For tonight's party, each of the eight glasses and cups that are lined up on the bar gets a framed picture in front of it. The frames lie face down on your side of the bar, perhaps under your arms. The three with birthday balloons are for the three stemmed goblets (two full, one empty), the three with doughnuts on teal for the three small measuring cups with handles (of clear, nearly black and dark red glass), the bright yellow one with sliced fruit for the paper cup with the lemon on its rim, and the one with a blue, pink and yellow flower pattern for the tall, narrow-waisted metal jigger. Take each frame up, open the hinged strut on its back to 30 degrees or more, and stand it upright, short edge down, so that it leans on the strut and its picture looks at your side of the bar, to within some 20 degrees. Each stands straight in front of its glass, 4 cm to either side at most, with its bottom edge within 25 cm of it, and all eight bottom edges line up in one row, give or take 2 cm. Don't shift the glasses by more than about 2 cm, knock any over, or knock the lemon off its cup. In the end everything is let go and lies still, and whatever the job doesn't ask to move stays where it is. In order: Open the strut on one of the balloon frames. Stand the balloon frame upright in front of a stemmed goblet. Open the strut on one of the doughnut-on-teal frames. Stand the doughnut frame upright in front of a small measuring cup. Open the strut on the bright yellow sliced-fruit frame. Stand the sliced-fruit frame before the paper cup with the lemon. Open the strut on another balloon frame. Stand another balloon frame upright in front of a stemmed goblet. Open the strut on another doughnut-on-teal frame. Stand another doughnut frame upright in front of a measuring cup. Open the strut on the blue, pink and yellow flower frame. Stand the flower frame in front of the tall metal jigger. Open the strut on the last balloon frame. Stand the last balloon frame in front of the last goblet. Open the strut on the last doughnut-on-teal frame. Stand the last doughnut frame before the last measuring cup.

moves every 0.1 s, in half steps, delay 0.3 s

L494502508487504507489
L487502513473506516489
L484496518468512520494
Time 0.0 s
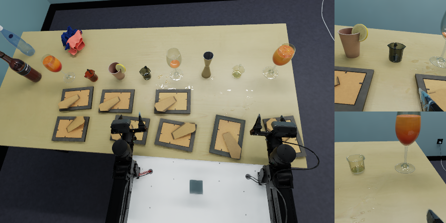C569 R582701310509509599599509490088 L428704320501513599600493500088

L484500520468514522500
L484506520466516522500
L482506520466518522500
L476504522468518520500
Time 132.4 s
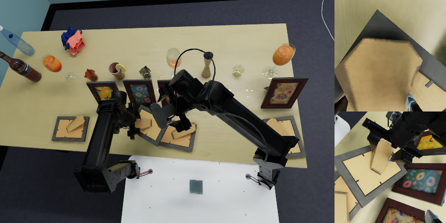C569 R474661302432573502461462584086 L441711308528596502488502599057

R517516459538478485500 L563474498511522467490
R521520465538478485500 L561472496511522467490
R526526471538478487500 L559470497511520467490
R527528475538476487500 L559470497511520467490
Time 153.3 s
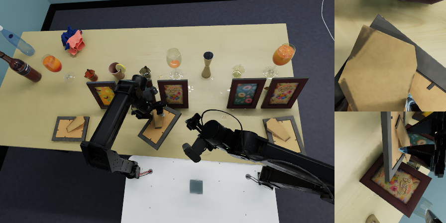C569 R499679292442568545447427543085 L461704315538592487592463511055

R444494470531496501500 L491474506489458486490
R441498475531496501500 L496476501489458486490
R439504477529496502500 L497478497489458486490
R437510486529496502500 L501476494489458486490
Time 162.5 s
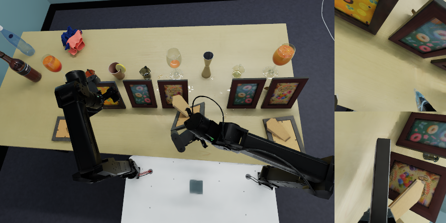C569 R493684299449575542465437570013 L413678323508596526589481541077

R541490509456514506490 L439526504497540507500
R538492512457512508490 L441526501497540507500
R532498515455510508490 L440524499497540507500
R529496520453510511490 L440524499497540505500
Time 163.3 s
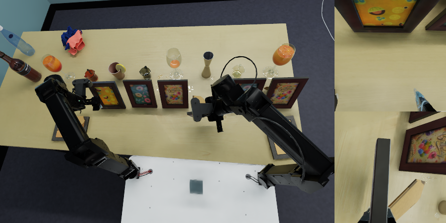C569 R512678310447584514493479597013 L387689324509598515599492494077

R512502542457506520490 L441526493499538506500
R509504541457506520490 L441526493499538506500
R503512540467502518490 L441524491499538506500
R498520537476498514490 L441526491499538504500
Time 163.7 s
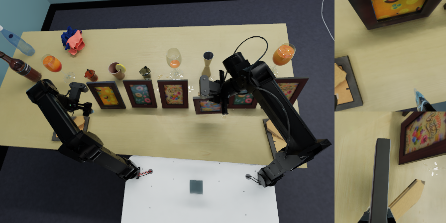C569 R518677323442581501504502600013 L376694323510599512596494472077

R493522534484496512490 L442526491499536504500
R491524533488496511490 L444526490499536504500
R491528525488496509490 L444524490499536504500
R489532517486496509490 L442524491499536504500
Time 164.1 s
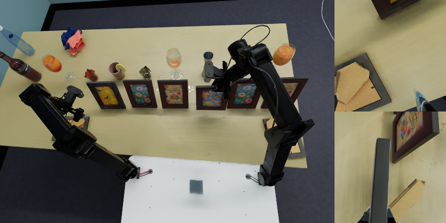C569 R521681335438578493508515599013 L364699321509599509588497452077

R488518501486498511490 L467516491498524502500
R488514494486498511490 L473514490498522502500
R487512495488498511490 L470512493500522502500
R487518497488498511490 L467518491500522500500
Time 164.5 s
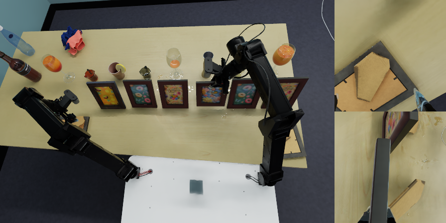C569 R521688342438578491507517598013 L353704320507600507576499435077

R488510492488498511490 L482512492500514500500
R487506489490498510490 L488508494500512500500
R487504487490498510490 L487506497500512500500
R487504487490498510490 L484508493500510500500
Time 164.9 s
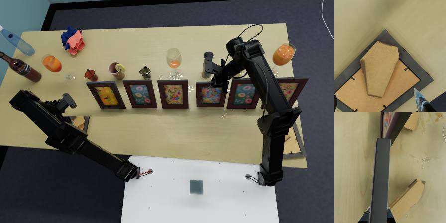C569 R521691344438578490507518598013 L347707319506600506568500427077

R487502487492498510490 L488508492500508500500
R489504486492498508490 L488506494500508500500
R491504486491498506490 L487506497500510500500
R493508485491498506490 L487508495500510500500
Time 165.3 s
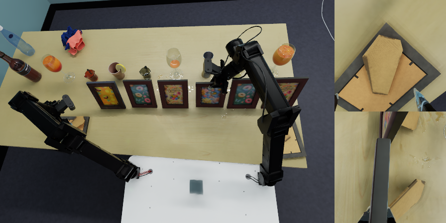C569 R521693344437577489507520598013 L344709318505600505563501422077

R493508485491498504490 L492506494500506498500
R493506487491498504490 L499502494
R493506487491498504490 L503500495
R493506487491498504490 L503500497
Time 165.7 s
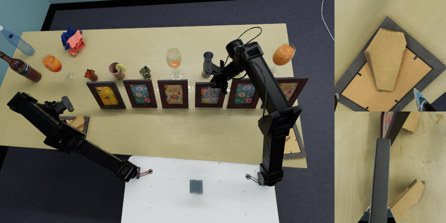C569 R521693344436576490507519598013 L341710318505600505559502419077

R493506487491498504490 L503500497
R493506487491498504490 L503500497
R493506487491498504490 L503500497
R495506489493498504490
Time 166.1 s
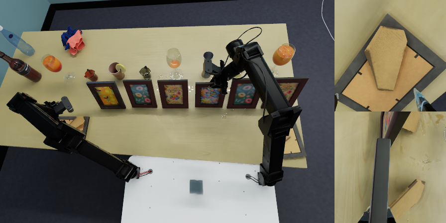C569 R521693344436576490507519598013 L341710318505600505558502418077

R495506489492498502490
R498504492494498501490
R498504492
R501504494
